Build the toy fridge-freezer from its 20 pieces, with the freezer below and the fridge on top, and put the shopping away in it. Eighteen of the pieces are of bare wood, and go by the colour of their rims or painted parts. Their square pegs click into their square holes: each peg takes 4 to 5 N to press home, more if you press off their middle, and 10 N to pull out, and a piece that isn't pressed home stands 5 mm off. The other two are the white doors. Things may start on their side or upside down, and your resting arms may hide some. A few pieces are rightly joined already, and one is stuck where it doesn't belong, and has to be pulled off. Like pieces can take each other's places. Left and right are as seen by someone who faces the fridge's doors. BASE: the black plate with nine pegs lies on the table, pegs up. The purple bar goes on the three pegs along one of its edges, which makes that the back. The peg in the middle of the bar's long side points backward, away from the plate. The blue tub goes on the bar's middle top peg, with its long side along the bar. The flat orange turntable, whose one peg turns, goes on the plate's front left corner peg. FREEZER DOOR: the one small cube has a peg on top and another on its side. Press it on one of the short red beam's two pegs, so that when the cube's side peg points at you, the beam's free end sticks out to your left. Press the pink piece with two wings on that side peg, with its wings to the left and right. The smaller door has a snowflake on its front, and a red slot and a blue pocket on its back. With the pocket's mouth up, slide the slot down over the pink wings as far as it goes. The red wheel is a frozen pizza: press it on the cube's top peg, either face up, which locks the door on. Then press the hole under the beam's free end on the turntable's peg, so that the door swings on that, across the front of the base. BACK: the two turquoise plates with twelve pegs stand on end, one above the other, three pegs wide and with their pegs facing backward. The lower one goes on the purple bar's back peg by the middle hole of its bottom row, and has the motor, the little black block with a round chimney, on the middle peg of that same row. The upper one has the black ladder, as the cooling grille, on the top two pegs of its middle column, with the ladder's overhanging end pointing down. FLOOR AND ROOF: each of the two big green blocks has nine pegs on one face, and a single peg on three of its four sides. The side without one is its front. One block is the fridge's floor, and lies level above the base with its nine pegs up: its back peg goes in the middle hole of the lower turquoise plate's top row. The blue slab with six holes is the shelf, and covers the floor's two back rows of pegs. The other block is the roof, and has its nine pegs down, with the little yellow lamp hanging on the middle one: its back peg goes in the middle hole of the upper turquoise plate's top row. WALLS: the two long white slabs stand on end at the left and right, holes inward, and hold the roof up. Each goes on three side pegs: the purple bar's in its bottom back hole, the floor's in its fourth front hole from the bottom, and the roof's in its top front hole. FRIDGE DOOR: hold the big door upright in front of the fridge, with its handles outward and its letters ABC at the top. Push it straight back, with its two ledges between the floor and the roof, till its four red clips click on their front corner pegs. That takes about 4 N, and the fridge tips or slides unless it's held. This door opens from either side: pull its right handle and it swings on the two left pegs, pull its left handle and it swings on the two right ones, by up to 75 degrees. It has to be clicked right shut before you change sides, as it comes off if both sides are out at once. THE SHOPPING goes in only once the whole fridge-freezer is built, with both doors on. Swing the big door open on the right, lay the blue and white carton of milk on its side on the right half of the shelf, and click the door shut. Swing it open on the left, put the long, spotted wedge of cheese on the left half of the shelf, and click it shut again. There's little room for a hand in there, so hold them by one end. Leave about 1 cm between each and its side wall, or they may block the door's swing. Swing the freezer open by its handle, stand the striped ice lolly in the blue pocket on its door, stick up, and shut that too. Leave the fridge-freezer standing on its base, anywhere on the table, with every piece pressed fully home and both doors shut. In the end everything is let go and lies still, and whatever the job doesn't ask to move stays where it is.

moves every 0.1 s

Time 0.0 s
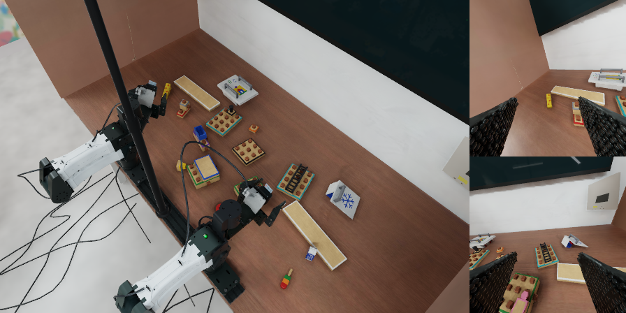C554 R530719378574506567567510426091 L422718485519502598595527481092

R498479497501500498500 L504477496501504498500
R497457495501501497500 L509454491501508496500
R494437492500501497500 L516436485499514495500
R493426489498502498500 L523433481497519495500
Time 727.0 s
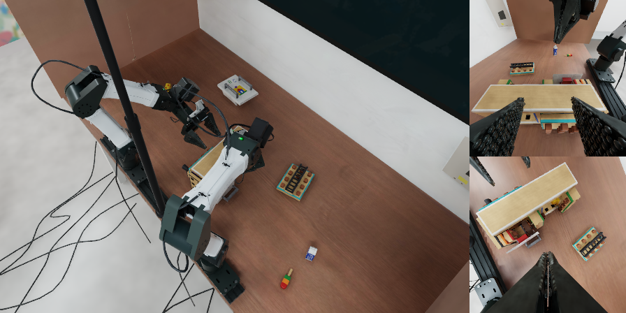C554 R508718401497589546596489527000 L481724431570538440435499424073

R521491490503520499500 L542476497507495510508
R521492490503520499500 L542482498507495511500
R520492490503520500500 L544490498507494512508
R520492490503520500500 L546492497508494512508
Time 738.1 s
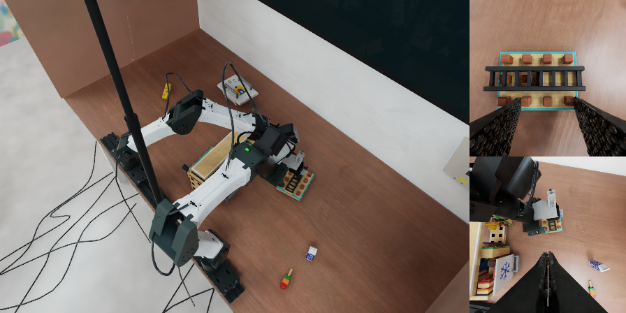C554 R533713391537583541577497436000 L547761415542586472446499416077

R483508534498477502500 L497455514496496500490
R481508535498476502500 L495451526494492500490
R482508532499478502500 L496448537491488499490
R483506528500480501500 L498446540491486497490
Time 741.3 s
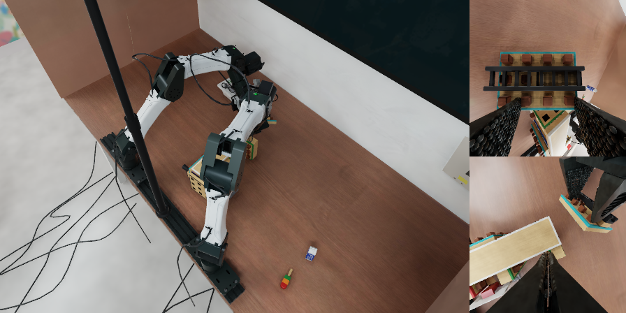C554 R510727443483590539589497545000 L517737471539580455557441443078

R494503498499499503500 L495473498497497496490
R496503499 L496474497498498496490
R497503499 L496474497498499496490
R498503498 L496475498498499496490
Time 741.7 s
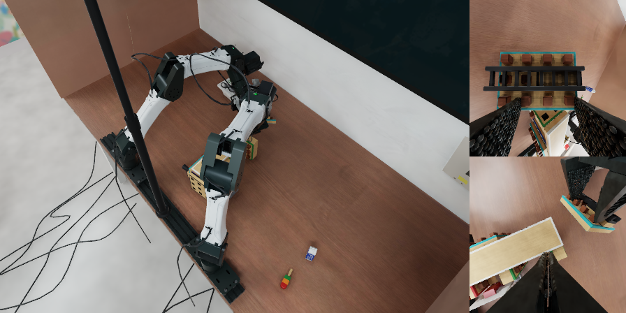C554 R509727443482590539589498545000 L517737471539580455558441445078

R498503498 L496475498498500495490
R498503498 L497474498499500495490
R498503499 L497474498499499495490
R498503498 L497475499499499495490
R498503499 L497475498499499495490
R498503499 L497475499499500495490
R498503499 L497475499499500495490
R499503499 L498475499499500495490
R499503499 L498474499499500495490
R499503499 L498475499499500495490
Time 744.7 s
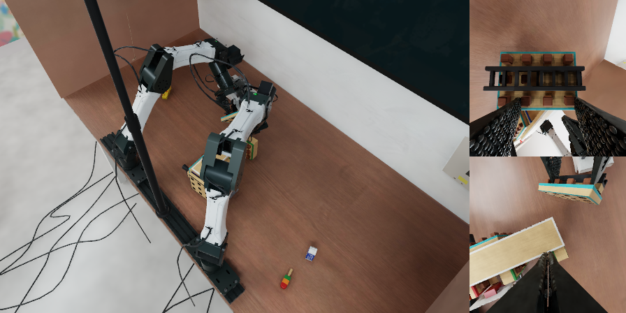C554 R509727443481590539589499545000 L502733477546573449582443493078

L481490497482480506490
L481490496482480506490
L481491494481481506490
L481492492481481506490
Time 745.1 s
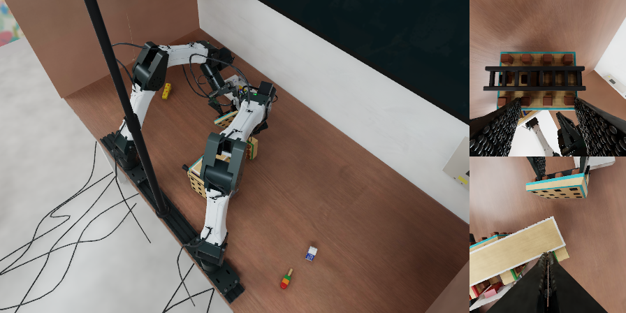C554 R509727443481590538589500545000 L497734477549569447586451516078

L482493491481481506490
L483493489481480506490
L483494488480480506490
L482495486479481506490
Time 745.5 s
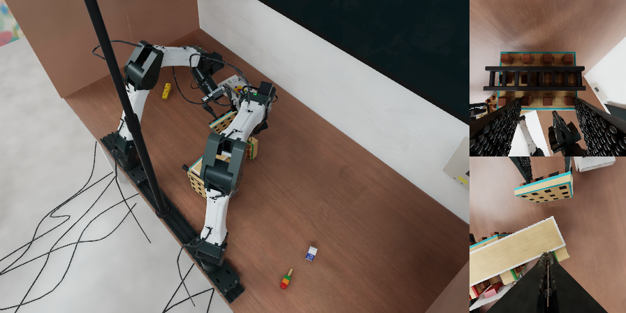C554 R509727443481590538589500545000 L490737475555564446583463541078

L482497484479481507490
L483499483479481507490
L483501480478481507490
L483502479477481506490
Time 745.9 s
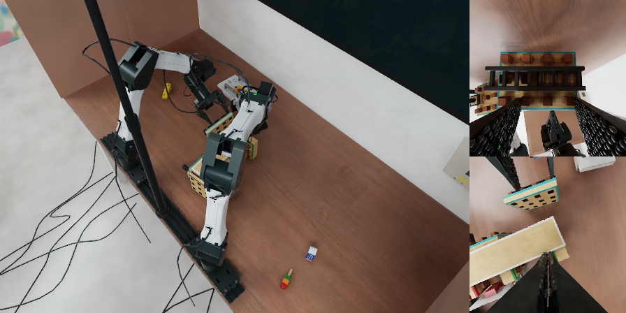C554 R509727443481590538589500545000 L485740470560559446576478561078

L486503476479483506490
L490502476481486505490
L494500477483489504490
L496498479485491503490
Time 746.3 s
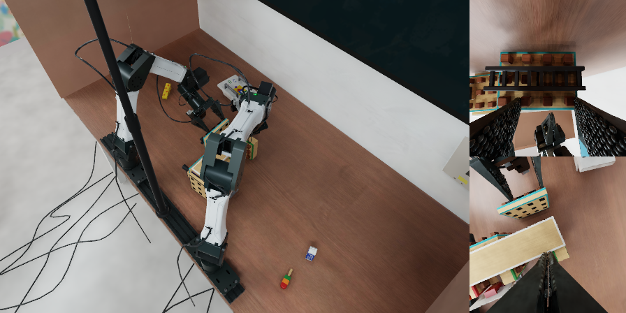C554 R509727443481590538589500545000 L482744466564555447568490572078

L497496483488494502490
R500499500 L501494484491496501490
L505493485493498500490
R500498500 L506492485494499499490
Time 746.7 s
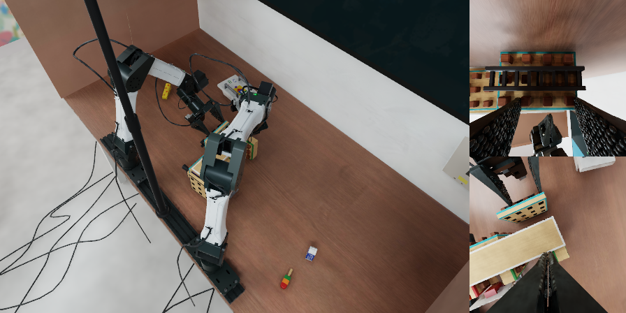C554 R509727443481590538589500545000 L482745463566554448564496577078

R500497500 L506492485494499499490
R500497500 L506492485494499500490
R500496500 L506492485494499500490
R500496500 L503492487495500500490
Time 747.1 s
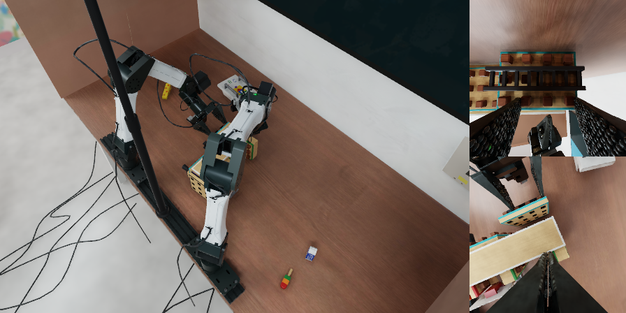C554 R509727443481590538589500545000 L485745461567553448563497577078

R500496500 L500493489495500500490
R500496501 L499493491496500499490
R500496501 L499493491496500499490
R501496501 L499493491497501499490
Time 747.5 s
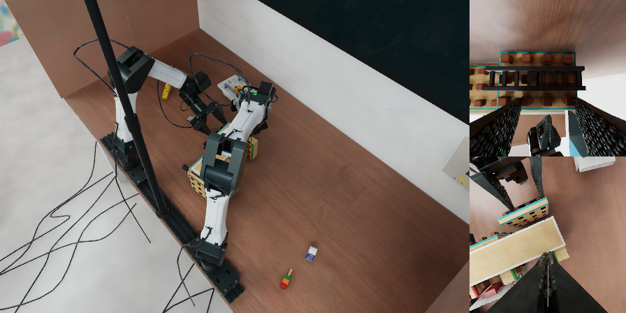C554 R509727443481590538589500545000 L485745461567553448563498578078

R501496501 L500493491497501498490
R500496501 L500493492497501498490
R500496501 L500493491497501498490
R501496501 L499493491497501498490
R501496501 L499493491497501498490
R500496501 L499493491497501498490
R500496502 L500493491497501498490
R500496501 L500493491497501498490
R501496501 L500494493497501498490
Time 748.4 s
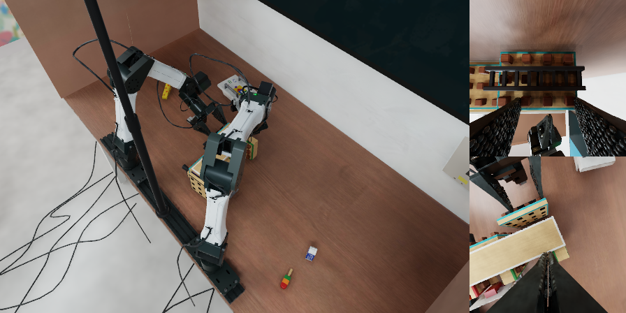C554 R509727443481590538589500545000 L485744460567552447563498578078

R501496501 L500495494
R500496501 L500495495
R500496502 L500496495
R500496501 L499496495
R501496501 L499496495
R501496501 L499496495
R501496501 L499496495
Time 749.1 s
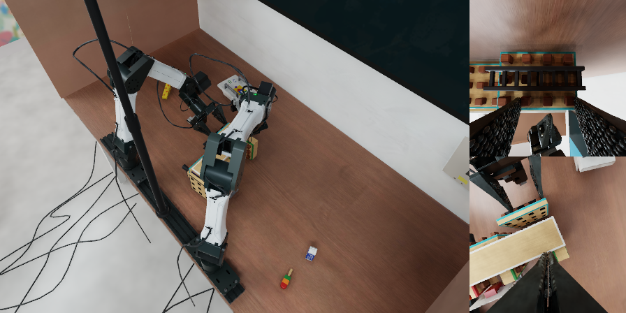C554 R509727443481590538589500545000 L485744460567552447563498578078

R500496501 L499496495
R500496502 L499497495
R500496502 L500497496
R501496502 L500499497
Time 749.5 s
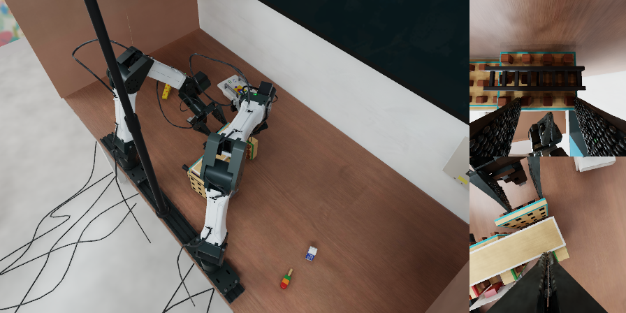C554 R509727443481590538589500545000 L485743460567551446563499578078

R501496502 L500499498
R501496502 L500499498
R501496502
R501496502
R501496502
R501496502
R501496502
R501496502
R501496502
R500496502
R500496502
R501496502
R501496502
R501496502
R501496502
R501496502
R500497502
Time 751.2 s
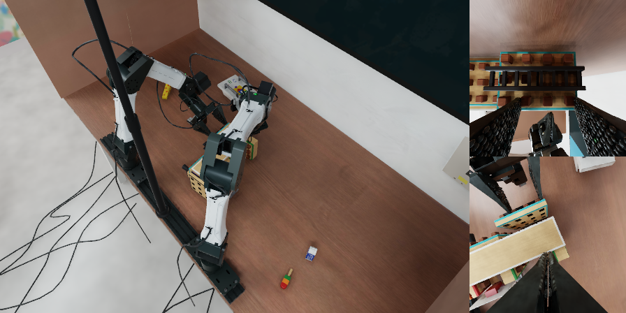C554 R509727443481590538589500545000 L485743459567550446563499577078

R500498502
R500498501
R499506501500500500500
R497512501499500501500
R497514500
R495519501497500502500
R494521500497500502500
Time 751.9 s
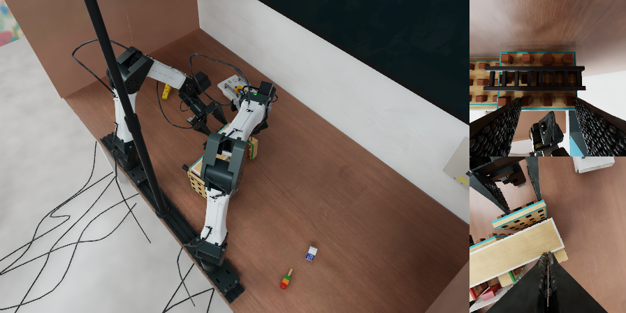C554 R509728444481590539589499546000 L485743459567550446563499577078

R494522500497500501500
R495518499
R495517499
R496517499
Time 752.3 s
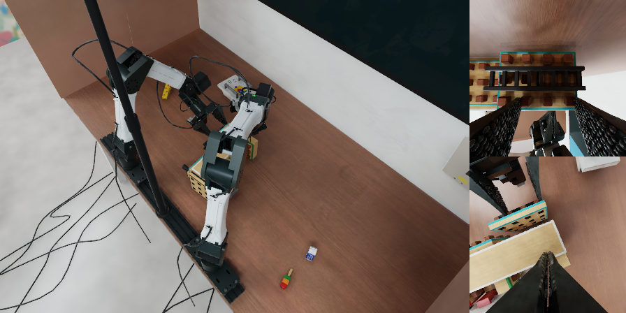C554 R508731445480590539589500546000 L485743459567550446563499577078

R496517498497501501500
R497516499498501501500
R498515501499501500500
R498514499
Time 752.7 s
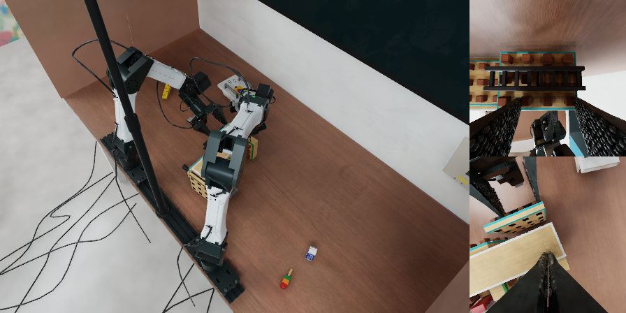C554 R508732446480590540589499546000 L485743459567550446563499577078

R497514497
R497513496
R497512496
R497512496
R498512496
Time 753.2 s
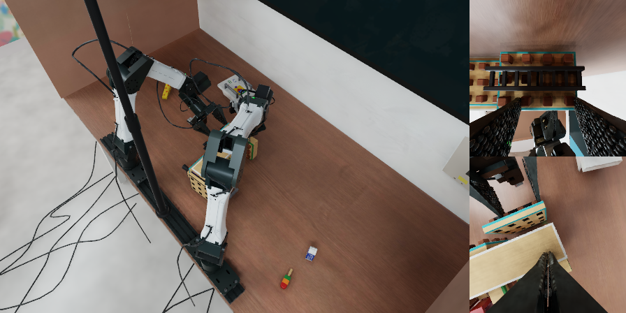C554 R508733446480590540589499546000 L485743459567550446563499577078

R499509496
R500505498
R500505498
R500505498
R500505498
R500505498
R500505498
R501512494496501500500
R501517492494501500500
R501521490493501500500
R501525488492501500500
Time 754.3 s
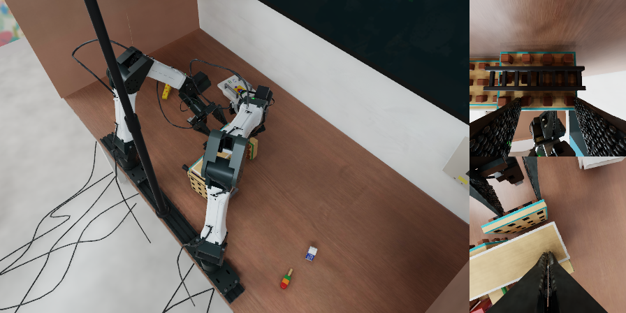C554 R507734446480590539589500546000 L485743459567550446563499577078

R502527487491501499500
R502530486490501500500
R501532485489501500500
R501535483488501500500
R501537482487501500500
R501538482487501500500
R501537482487501500500
R501538482487501500500
R501537482487501500500
R501537482487501500500
R501537482487501500500
R501537482487501500500
R501537482487501500500
R501537482487501500500
R501537482487501500500 L501500499
R501537482487501500500 L502500497
R501537482487501500500 L504499495
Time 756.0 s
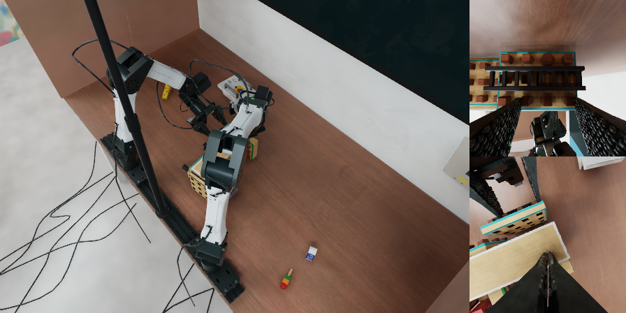C554 R507734446480590539589500546000 L485743458567550445564499577078

R501537482487501500500 L506499495
R501537482487501500500 L505499498
R501537482487501500500 L504499499
R501537482487501500500 L504500499
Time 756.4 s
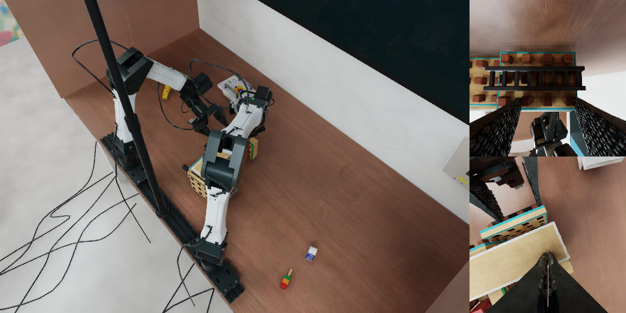C554 R507734446480590539589500546000 L486743457567550445564499577078

R501537482487501500500 L505500498
R501537482487501500500 L504500498
R501537482487501500500 L503500500
R501537482487501500500 L502500502
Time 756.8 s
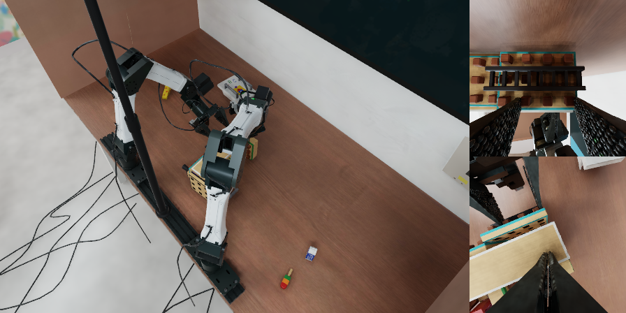C554 R507734446480590539589500546000 L487743456567550445564500577078

R501537482487501500500 L502500502
R501537482487501500500 L502500502
R501537482487501500500 L502500502
R501537482487501500500 L502500502
R501537482487501500500 L502500502
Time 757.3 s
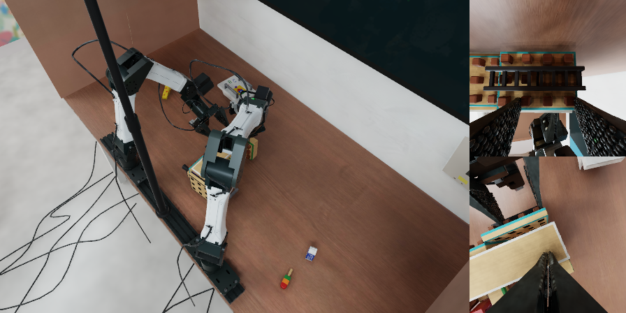C554 R507734446480590539589500546000 L487743456567550445563500577078

R501537482487501500500
R501537482487501500500
R501537482487501500500
R501537482487501500500
R501537482487501500500
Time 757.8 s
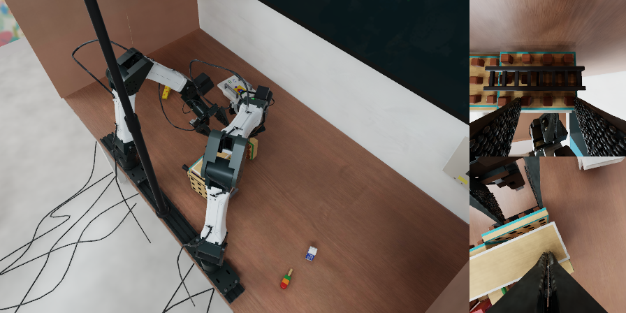C554 R507734446480590539589500546000 L487743456567550445563500577078

R501537482487501500500
R501537482487501500500 L502499500
R501537482487501500500 L504499500
R501537482487501500500 L503499500
R501537482487501500500 L502499501
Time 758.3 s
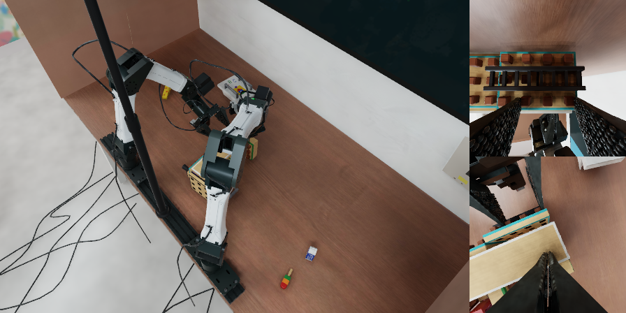C554 R507734446480590539589500546000 L488743456567550446563499577078

R501537482487501500500
R501537482487501500500
R501537482487501500500
R501537482487501500500
R501537482487501500500
R501537482487501500500
R501537482487501500500
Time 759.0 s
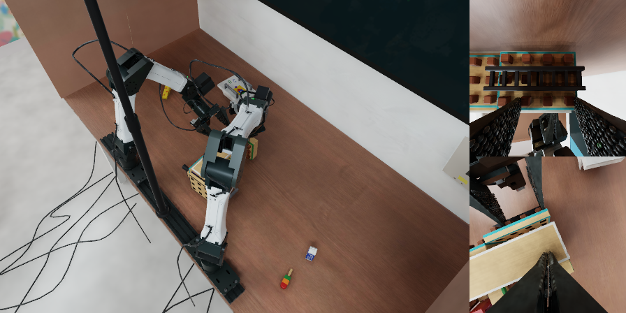C554 R507734446480590539589500546000 L488742456567550446563499577078

R501537482487501500500
R501537482487501500500
R501537482487501500500
R501537482487501500500
R501537482487501500500 L500500499
R501537482487501500500 L501499498
R501537482487501500500 L501499497
R501537482487501500500 L501500497
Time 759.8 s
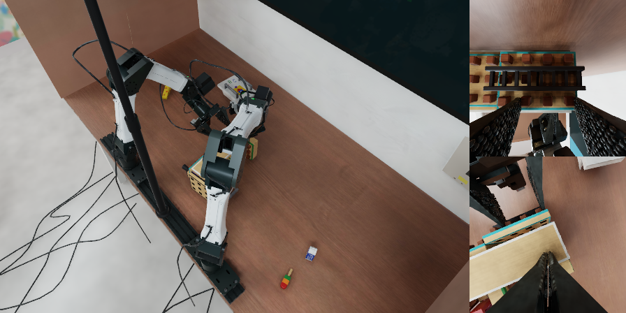C554 R507734446480590539589500546000 L489742456567550445563500577078

R501537482487501500500
R501537482487501500500
R501537482487501500500
R501537482487501500500 L501500499
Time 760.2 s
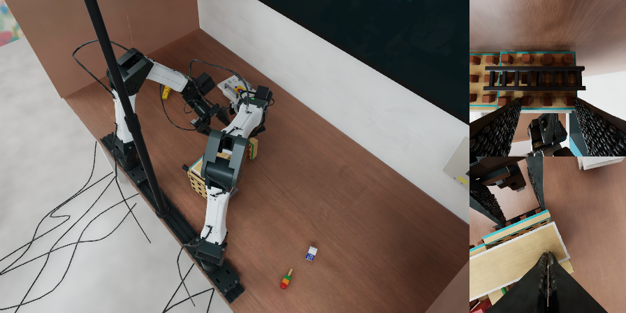C554 R507734446480590539589500546000 L489742456567550445563500577078

R501537482487501500500 L501499498
R501537482487501500500 L501499499501500498490
R501537482487501500500 L500499499500500499490
R501537482487501500500 L499500498
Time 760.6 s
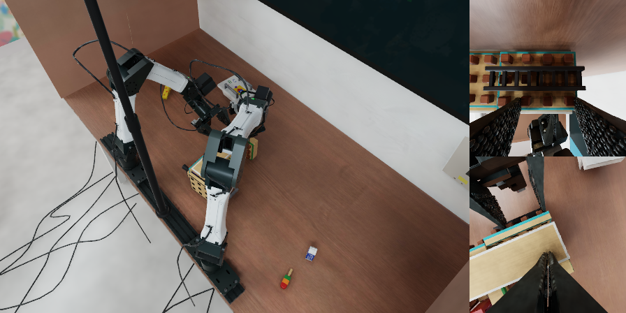C554 R507734446480590539589500546000 L489742455567551445563500577078

R501537482487501500500
R501537482487501500500 L500500498
R501537482487501500500
R501537482487501500500
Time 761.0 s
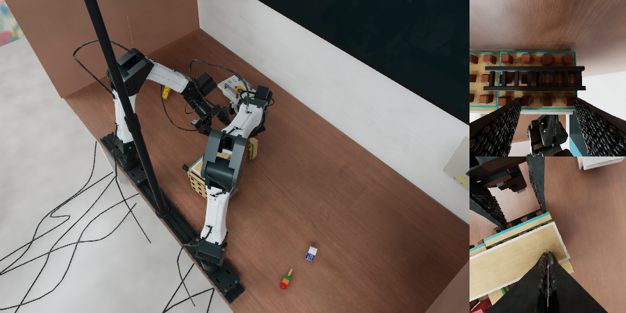C554 R507734446480590539589500546000 L490742455567551445563500577078

R501537482487501500500
R501537482487501500500
R501537482487501500500
R501537482487501500500
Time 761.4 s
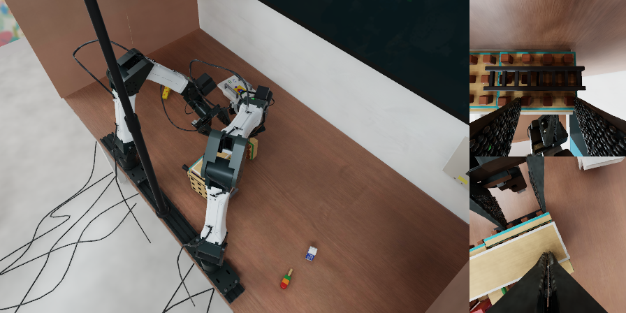C554 R507734446480590539589500546000 L490742455567550445563500577078

R501537482487501500500
R501537482487501500500
R496544480485500502500 L503496493499502498490
R491550479484499503500 L507493488497503496490
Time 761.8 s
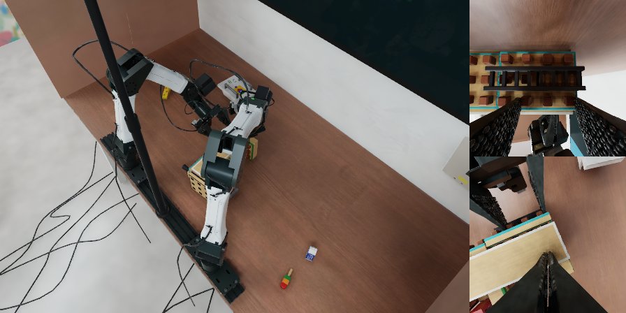C554 R507734446480590539589500546000 L490742455567550446563499578078

R490551479483499503500 L508492488497504496490
R491549480484499503500 L508490486496505496490
R491549480484499503500 L508488483496506494490
R491549480484499503500 L508488484496506494490
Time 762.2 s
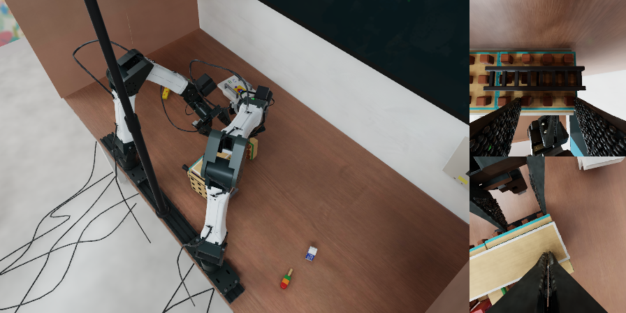C554 R507734446480590539589500546000 L491742454568550446563499578078

R491549480484499503500 L506488485496506495490
R491549480484499503500 L505488486495506495490
R491549480484499503500 L505488486496506495490
R494546480484500502500 L504490490496504496490
R496544481485500502500 L503493493497503497490
R498542481486501501500 L502494495498502498490
R499542481486501501500 L502496497498501499490
R501540481486501501500 L501498499499501500490
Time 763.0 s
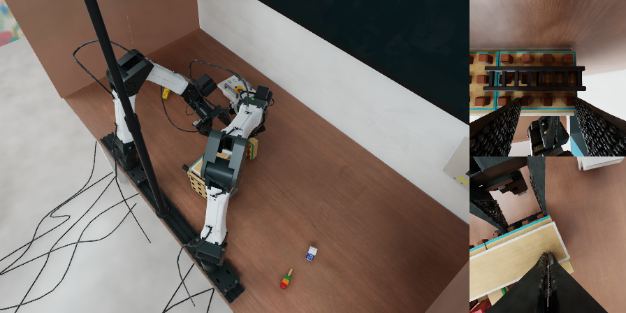C554 R507734446480590540589499546000 L491742454568550446563499577078

R503538481486502501500 L500499502499500501490
R504537482487502500500 L500500503500499501490
R504537483487502500500 L500500503
R503537483487502500500 L500500502
R503537482487502500500 L500500502
R504537482487502500500 L500500502
R504537482486502500500 L500500502
R503537482486502500500 L500500502
R504537483487502500500
R504537483487502500500
R504537483487502500500 L501500501500500501514
R504537483487502500500 L501500501500500500511
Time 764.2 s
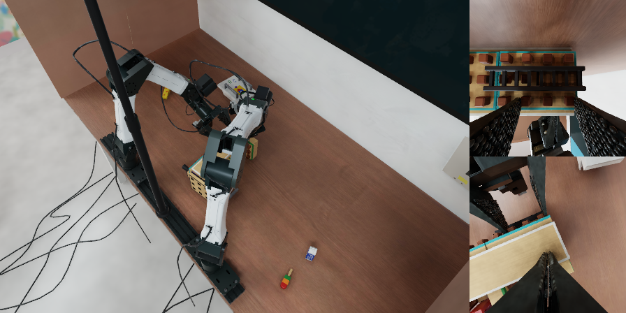C554 R507734446480590540589499546000 L491742454567550445563499577083

R503537483487502500500 L501500501500500500509
R503537483487502500500
R503537482487502500500 L501501501
R504537482487502500500 L501501502
R504537482486502500500 L501501502
R503537482486502500500 L501501502
R504537483487502500500 L501501502
R504537483487502500500 L501501502
R504537483487502500500 L501501502
R504537483487502500500 L501501502
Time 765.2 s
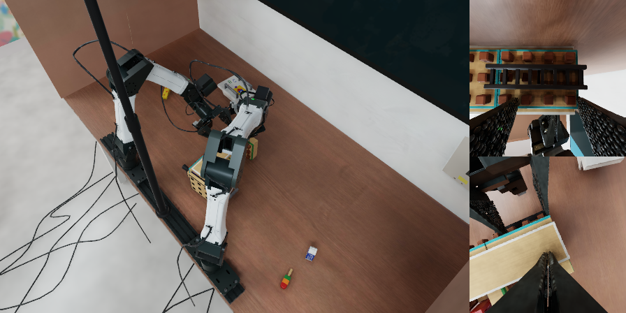C554 R507734446480590540589499546000 L491742453568549445563499577088

R504537483487502500500 L501502502
R503537483487502500500 L500502501
R503537483487502500500 L500502501
R503537482487502500500 L500503501
R504537482487502500500 L500503501
R503537482486502500500 L500502501
R503537482486502500500 L500503501
R504537483487502500500 L500503501
R504537483487502500500 L500502501
R504537483487502500500 L500502501
R504537483487502500500 L500503501
R504537483487502500500 L500503501
R503537483487502500500 L500503501
R503537483487502500500 L500503501
R503537482487502500500 L500503501
R504522485490502500500 L498498503
R505508488494501500500 L496493505
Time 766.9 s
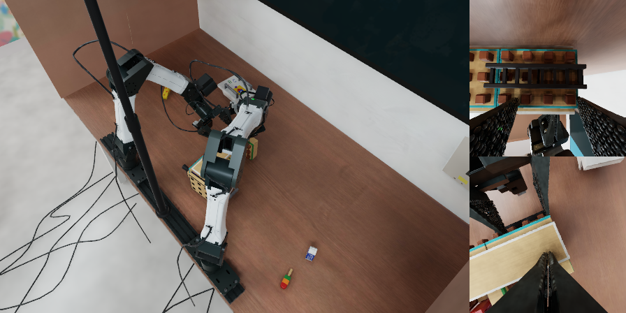C554 R507734446480590540589499546000 L490742453567550445563501577088

R505506490495501499500 L497493504
R504492494498501499500 L497490507503500498500
R505478498502500499500 L496487508504500497500
R505477499 L497488507504500497500
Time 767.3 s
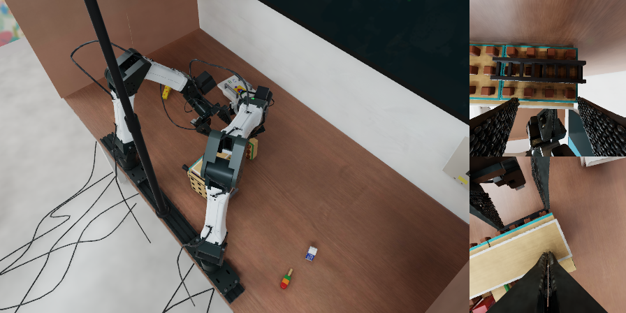C554 R507734444479591537589501546000 L489739454567550445563502578088

R508466500504500497500 L495485510506501497500
R509455501505500497500 L492482513508503498500
R510443503506500497500 L494487518514505497500
R510436504506501496500 L499495521519507496500
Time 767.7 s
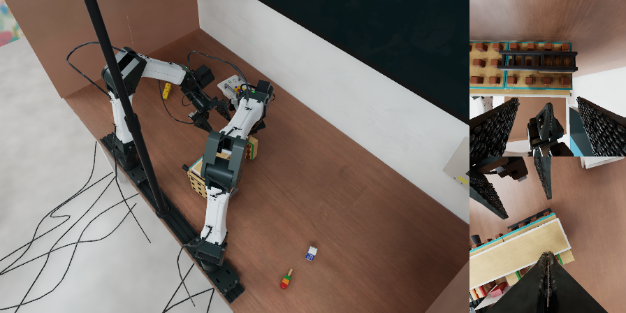C554 R506726443479591535589504545000 L488734457565553446565498576088

R510440505506500496500 L499502518519508497500
R510459505506500497500 L499507518521509499500
R509479504504500497500 L499510519523511499500
R508491502 L499512522526512500500
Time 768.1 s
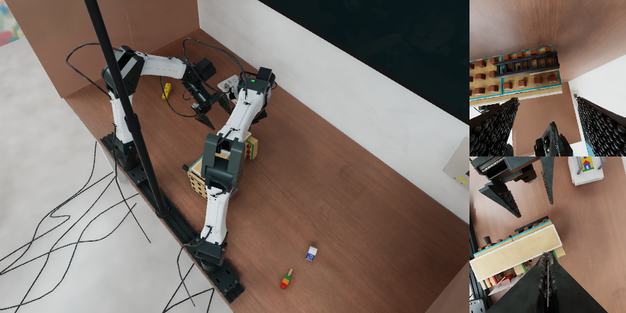C554 R507716444480590538589501545000 L488733462563562453570481569088

R507491501 L499514523526512501500
R508489501503500498500 L499516523527513502500
R508488501503500498500 L498516523526513502500
R507488500502500498500 L498516523527513502500
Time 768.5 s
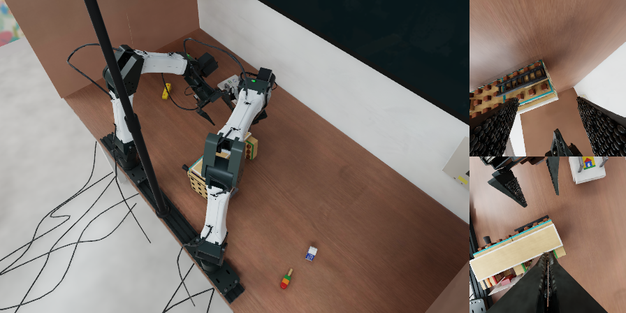C554 R507716444480591537589501545000 L488734469559572464576465554088

R507488500502500498500 L498515523527513502500
R507488502503500498500 L498514523527513502500
R508488502503500498500 L500510524528513502500
R507489501503500498500 L499511523528513502500
